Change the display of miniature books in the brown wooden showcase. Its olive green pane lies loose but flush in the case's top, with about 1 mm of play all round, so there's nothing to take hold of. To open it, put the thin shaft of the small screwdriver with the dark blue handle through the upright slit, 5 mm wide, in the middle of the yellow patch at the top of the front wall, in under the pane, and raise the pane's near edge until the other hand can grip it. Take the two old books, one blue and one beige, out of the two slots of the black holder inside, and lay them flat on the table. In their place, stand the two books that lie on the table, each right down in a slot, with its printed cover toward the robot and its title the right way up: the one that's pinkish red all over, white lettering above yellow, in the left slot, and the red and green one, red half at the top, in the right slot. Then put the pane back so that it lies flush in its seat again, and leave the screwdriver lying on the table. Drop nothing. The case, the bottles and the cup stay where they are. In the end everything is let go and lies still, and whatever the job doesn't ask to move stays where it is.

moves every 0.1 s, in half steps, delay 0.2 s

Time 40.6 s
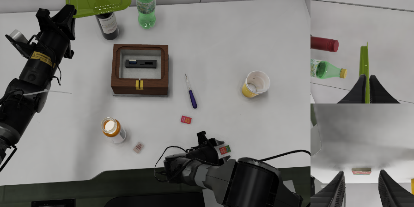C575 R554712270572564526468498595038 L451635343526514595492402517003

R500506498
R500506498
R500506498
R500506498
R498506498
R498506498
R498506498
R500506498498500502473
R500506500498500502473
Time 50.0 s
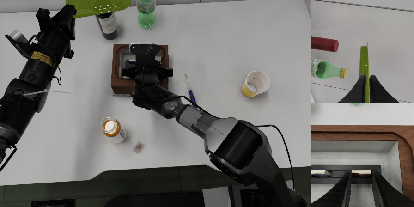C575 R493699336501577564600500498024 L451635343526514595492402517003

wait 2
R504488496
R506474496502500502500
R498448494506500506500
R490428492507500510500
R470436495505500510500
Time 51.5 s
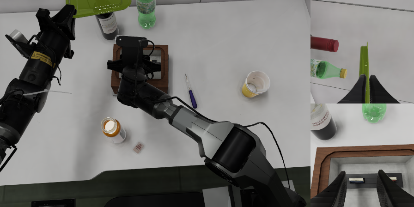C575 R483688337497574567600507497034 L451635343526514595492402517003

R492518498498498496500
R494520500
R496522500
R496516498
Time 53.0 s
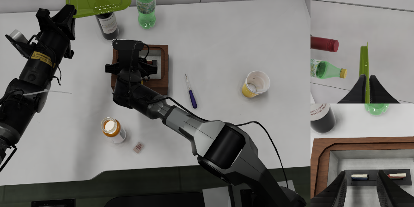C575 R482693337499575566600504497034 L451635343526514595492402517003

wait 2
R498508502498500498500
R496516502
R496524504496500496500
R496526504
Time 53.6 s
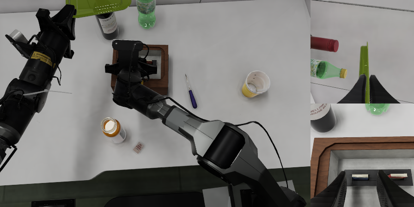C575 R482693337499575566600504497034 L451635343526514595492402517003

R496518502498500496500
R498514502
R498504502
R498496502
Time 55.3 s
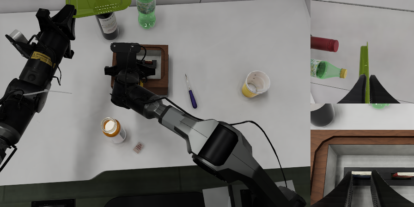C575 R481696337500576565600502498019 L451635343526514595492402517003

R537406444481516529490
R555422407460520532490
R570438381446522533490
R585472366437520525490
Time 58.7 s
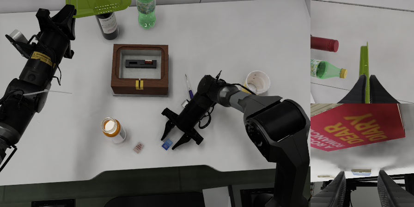C575 R509713277449564442575499434036 L451635343526514595492402517003

R536464546549464486510
R547470562557456479508
R554486575560454471507
R556496581560454467500
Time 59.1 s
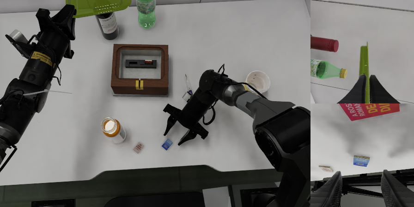C575 R512707280456572447581507442044 L451635343526514595492402517003

R548506573550462470500
R537510562539470476500
R520504541525482485500
R507500526516492493500
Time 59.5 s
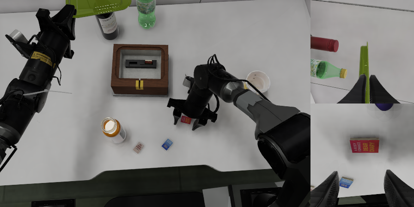C575 R522707291483592463595506470051 L451635343526514595492402517003

R499498516510496497500
R495498514508498498500
R495496512506498498500
R495496512506498498500
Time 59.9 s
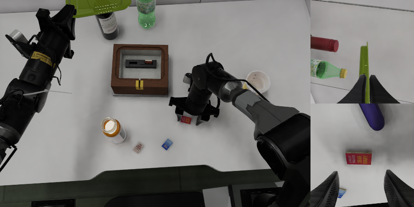C575 R524708293489594468597503475051 L451635343526514595492402517003

R496498510
R498500506
R498500504
hold
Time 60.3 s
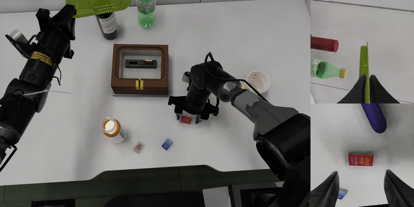C575 R524708294490595470597503476051 L451635343526514595492402517003

hold
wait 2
R498510498498502500500
R496518498496504500500
R496516498
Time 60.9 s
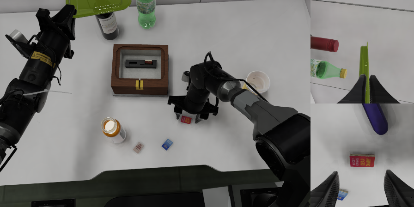C575 R524708295490595470597503476051 L451635343526514595492402517003

R496516498496502500495
R496514498496502500495
R496516498494502500500
R496514498
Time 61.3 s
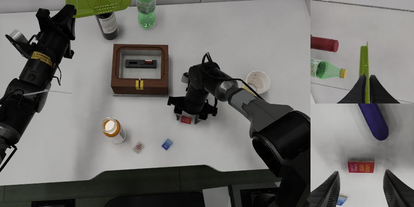C575 R524710295491595469597501475049 L451635343526514595492402517003

R498514498496502498500
R500512500
R500508500
hold
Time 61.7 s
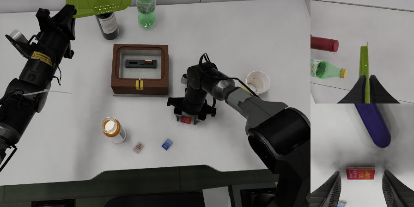C575 R524714294492594467597499475046 L451635343526514595492402517003

hold
hold
R498502500498500500475
R498502500498500500475
R500502498498500500487
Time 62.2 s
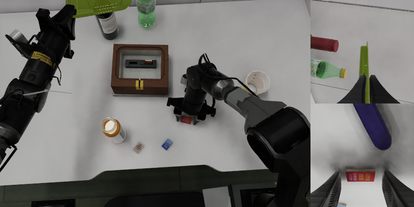C575 R524714295492594467597499475040 L451635343526514595492402517003

R502502496498500500491
R502502496498500500491
R502502496498500500491
R514486493500498500490
R528470491502496500490
R561460485506476496490
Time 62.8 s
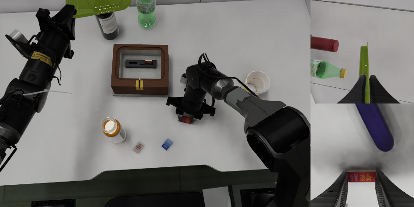C575 R524714295492594467597499475030 L451635343526514595492402517003

R589450484510456497490
R605458479514430497490
R605470475516414497490
R616494470508422498490
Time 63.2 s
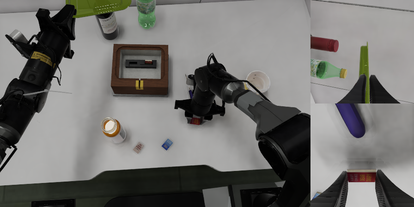C575 R532709292497595469599499488030 L451635343526514595492402517003

R626510472504436498490
R613526476494464498490
R595534477490484496490
R555528489492494498490
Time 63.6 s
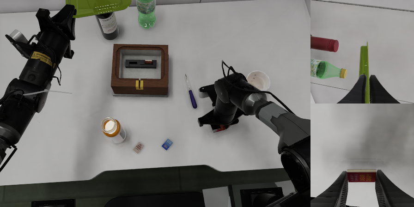C575 R551709286509596472596499527030 L451635343526514595492402517003

R524522499494496498490
R508512502
R504504504
R502498508
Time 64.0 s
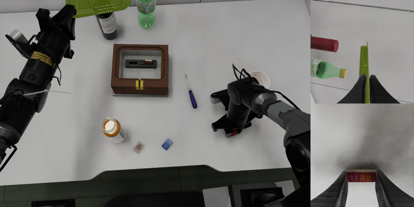C575 R560713284511594467595499530030 L451635343526514595492402517003

R502498508
R502498508
R502498508
R500498506
R500498504
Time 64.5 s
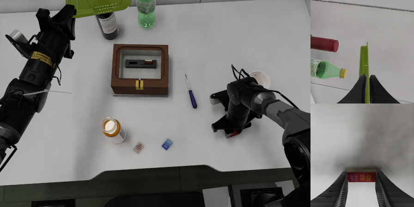C575 R560714284512593466595499531030 L451635343526514595492402517003

hold
hold
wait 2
R500498502502500502518
R500498502500500502518
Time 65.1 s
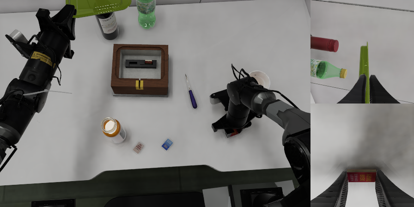C575 R560714284512594467595498532030 L451635343526514595492402517003

R500498500500500500511
hold
hold
hold
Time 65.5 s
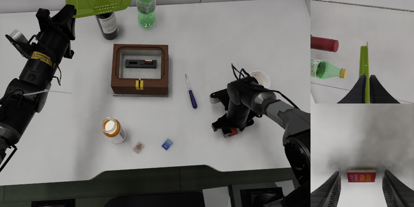C575 R560714285512594468595499532047 L451635343526514595492402517003

R500488494502498500500
R501476488504494500500
R503472484504478496500
R505474480502462490500
R507482480499438482500
R507486482497422476500
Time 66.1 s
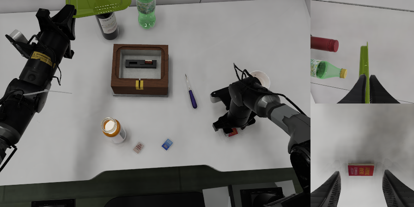C575 R560710285512595473594498534047 L451635343526514595492402517003

R509492484492414470500
R511496487490412465500
R513496489488412461495
R512498491488412459495
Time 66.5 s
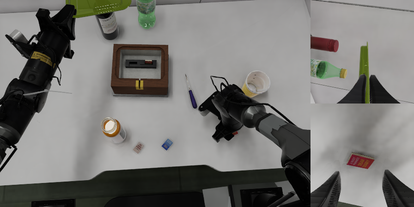C575 R560707284534593485569487572047 L451635343526514595492402517003

R510498495486414457500
R508500496486416455500
R506502496484418453500
R506506496484420453500
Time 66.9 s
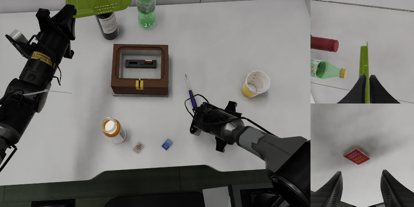C575 R560706284555584504523481595043 L451635343526514595492402517003

R506506498486436459500
R504506500490450467500
R506504498493470478500
R510502495495484486500
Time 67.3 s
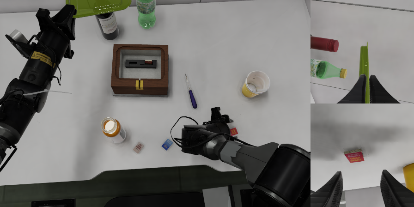C575 R559707285565572524479487597043 L451635343526514595492402517003

R512500493497494490500
R512502493497498490500
R512502493496498492500
R512502493496498492500
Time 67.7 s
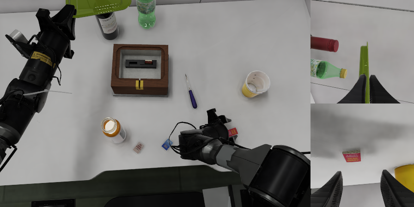C575 R559707286566570529470489595043 L451635343526514595492402517003

R510500495496498494500
R506500496
R504500498
hold
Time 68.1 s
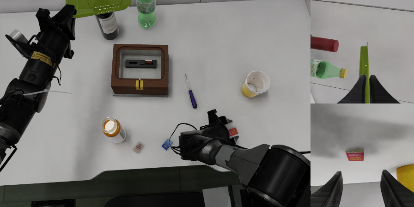C575 R560707285567568529469491595043 L451635343526514595492402517003

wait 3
R496510500500500498494
R492520502498500498494
R492518502
R490518503500500500500
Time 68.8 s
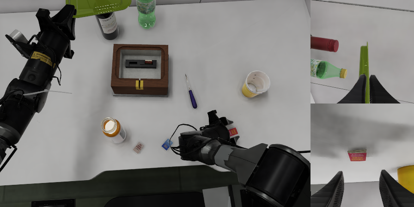C575 R560708284569567528468493595039 L451635343526514595492402517003

R488518505500500500500
R488520505500500500500
R488518507500500500500
R492516504500502500500
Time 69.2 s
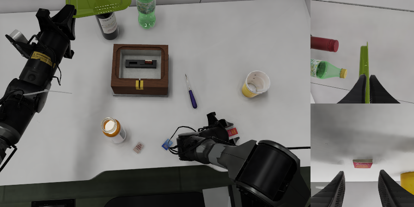C575 R561711284572565527467497594037 L451635343526514595492402517003

R494514502500502498500
R496510502
R492506504
R492506504
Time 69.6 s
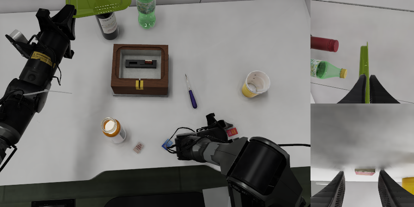C575 R562713283574562526467500594037 L451635343526514595492402517003

R492506504
R490506503
R490506503
R492506504
R492506504
R492506502
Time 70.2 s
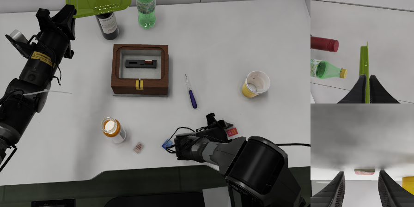C575 R562713284574562526467500595037 L451635343526514595492402517003

R494506502
R496506500
R496506500
R496506500498500504473
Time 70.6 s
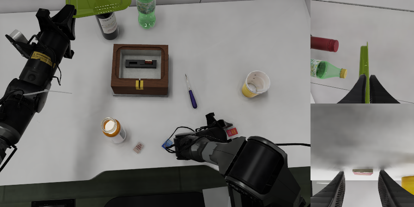C575 R561713284574562526468499595037 L451635343526514595492402517003

R496504500498500502473
R500502498498500500487
R502500496498500500492
R500502496498500500492
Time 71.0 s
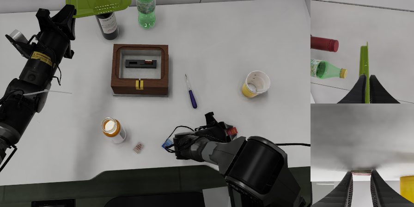C575 R561713284574562526468498595019 L451635343526514595492402517003

R500502496498500500492
R500488496502502504490
R502476496506504508490
R477462511521514521490
R459448522535524530490
R436440537548540540490
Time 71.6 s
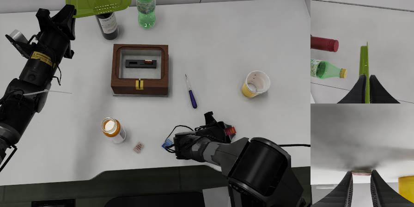C575 R559712285571565527468495595019 L451635343526514595492402517003

R422434544558550547490
R418430544558558551490
R418426542555562553490
R416422538549564557490
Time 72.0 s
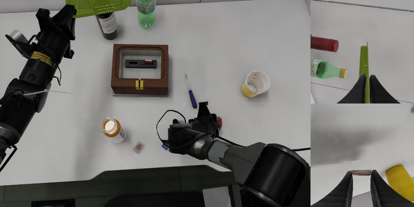C575 R546706292558575533492465593019 L451635343526514595492402517003

R414420536545564560490
R412418538543562564490
R410416540541562566490
R410422546537562568490
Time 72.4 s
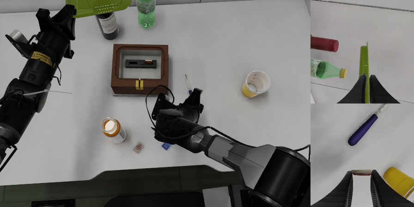C575 R529696300541583538537447576019 L451635343526514595492402517003

R407428551535562570490
R403434563532560572490
R398438573532558572490
R396452587532554572490
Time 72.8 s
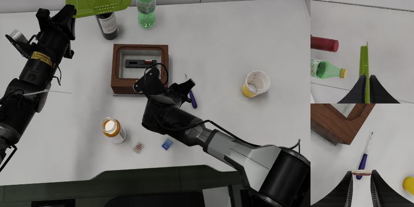C575 R514686307524586545574454549019 L451635343526514595492402517003

R395466599533554570490
R407496603531546560490
R419520604530538550490
R448546580519526529490
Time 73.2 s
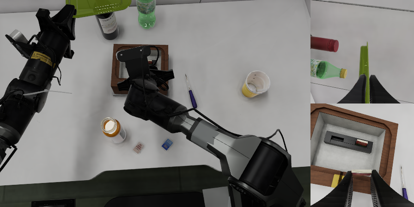C575 R491679323502582558598489514019 L451635343526514595492402517003

R469560557511516513490
R492556532504508500490
R503548516500506494490
R508528508500504494490
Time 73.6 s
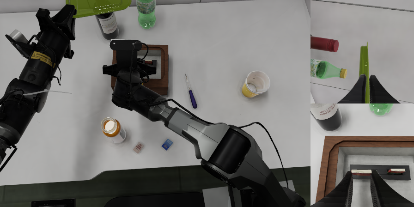C575 R480690334497576565600504500019 L451635343526514595492402517003

R508510506500504496490
R508496506
R508488506
R510486504
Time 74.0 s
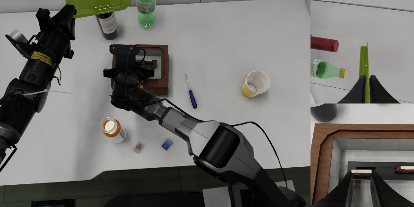C575 R479698335499577564600502500019 L451635343526514595492402517003

R510488504
R510488504
R510488502
R510490502
R508490502
R506492502
R504492502
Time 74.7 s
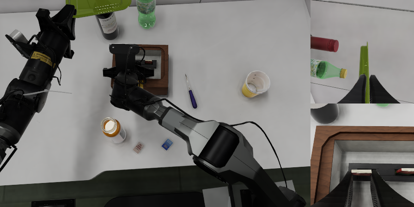C575 R479697335499577564600502499019 L451635343526514595492402517003

R502494500
R500496500
hold
hold
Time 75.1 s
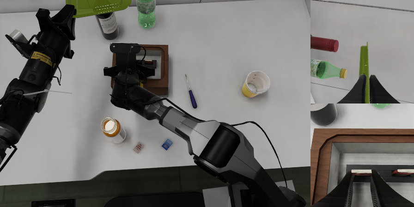C575 R480697336500576564600502499019 L451635343526514595492402517003

hold
R502504500
R506506500498500498490
R506504502
R506504504500500498490
R504504502
hold
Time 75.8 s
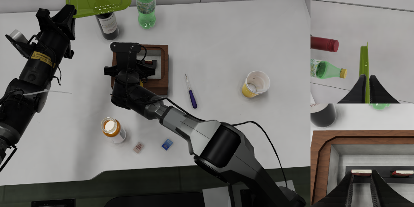C575 R480696336500576565600502498019 L451635343526514595492402517003

hold
R502504500
hold
R502504500
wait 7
R498504500
R498508498
R498510500
R498514498498500498490
R498516498
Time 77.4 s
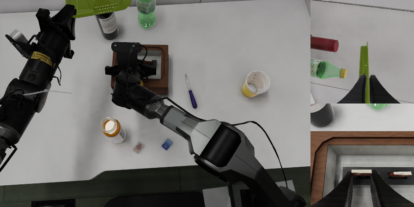C575 R481696336500576565600501498019 L451635343526514595492402517003

R496518500
R496514500
R496510500
R496510500
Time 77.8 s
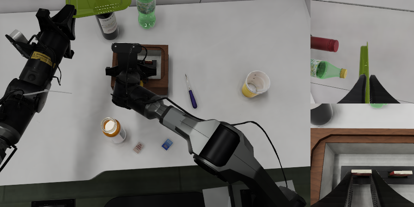C575 R482698336501577564600500498019 L451635343526514595492402517003

R496510500
R496510500
R496508500
R498508498
R498508498
R498508498
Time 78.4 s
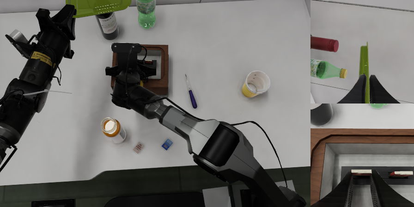C575 R481698337501576564600500498019 L451635343526514595492402517003

R498508498
R498506498
R500494498
R502482496
R502472496502500502490
R502462496502500504490
R500462496
R502464496
R500474498
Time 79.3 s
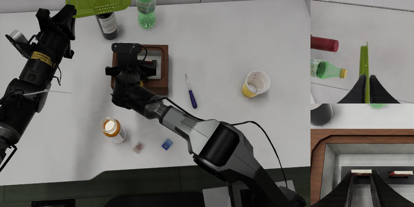C575 R481697336501576565600501497019 L451635343526514595492402517003

R500482498
R498488498
R498492500
R498494500
R500492498500500500490
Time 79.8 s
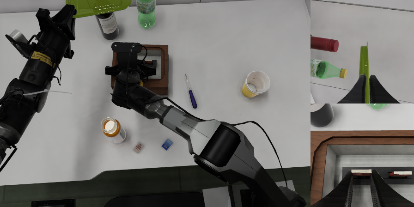C575 R481697336501576565600501497019 L451635343526514595492402517003

R498488498
R500486500
R500486500
R500486498
R500486500
R500486500
R498486500
R498488500
R498488500
R500490500
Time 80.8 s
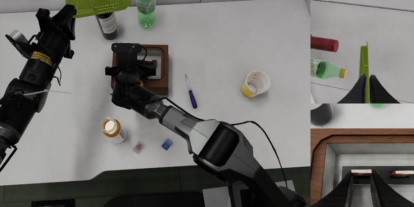C575 R481698336501577564600501497019 L451635343526514595492402517003

R500492500
R500494500
hold
hold
